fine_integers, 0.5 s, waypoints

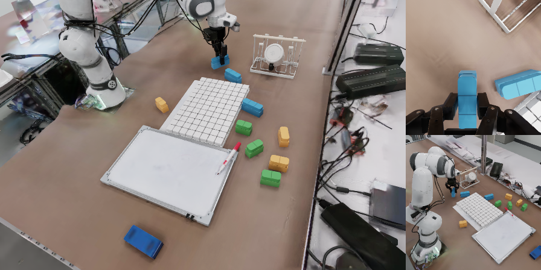R 456 383 68, 3 0 -100, 73 -68 2, 30. Camera 879 -602 722, -34 56 -76, 91 41 -11
45624,38294,6779,28680,12523,409,3037

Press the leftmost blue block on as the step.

43551,28183,10053,27057,15936,-68,5
